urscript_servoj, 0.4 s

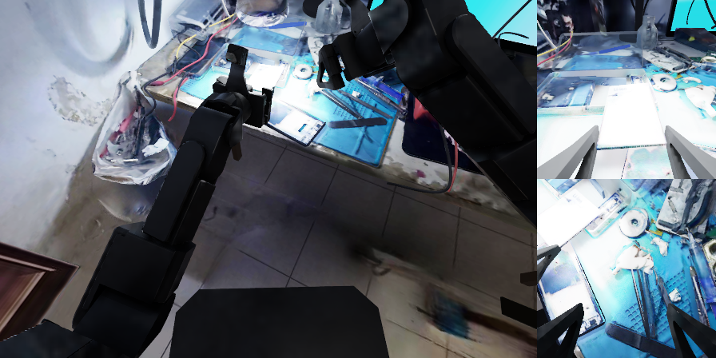R joints -48 28 45 -106 -43 -25 88, 608 -115 88, 48 24 -85, 45 -89 0, 79. L joints 18 -5 -23 98 12 2 -37, 640 40 38, 89 -39 -24, -41 -91 0, 62. Torso joints 180. Base. Camera 219 23 374, 51 -1 -86, -2 -100 0
servoj([-0.8365, 0.4808, 0.7786, -1.8502, -0.7497, -0.4357, 1.5425]) # right
rq_move(53) # right
servoj([0.3184, -0.0917, -0.4067, 1.7173, 0.2107, 0.0332, -0.6377]) # left
rq_move(96) # left
set_torso([0.180])
set_base([0.000, 0.000, 0.0000])

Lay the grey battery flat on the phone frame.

servoj([0.2338, -0.1231, -0.4445, 1.8310, 0.2414, -0.0128, -0.6493]) # left
rq_move(126) # left
set_base([0.000, 0.000, -0.0005])
